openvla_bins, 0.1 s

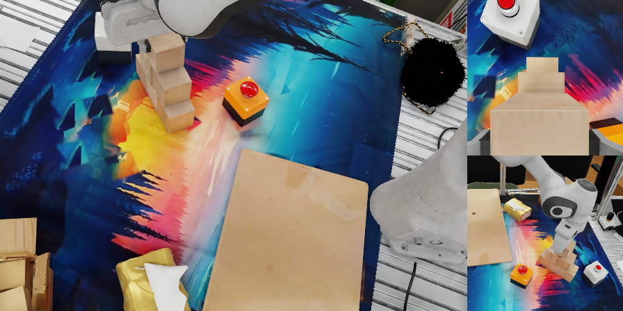R -128 -211 734, -15 45 88, 88 -35 33, 58. Camera 737, 17 -46 -87

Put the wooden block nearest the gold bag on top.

128 128 129 128 128 128 57
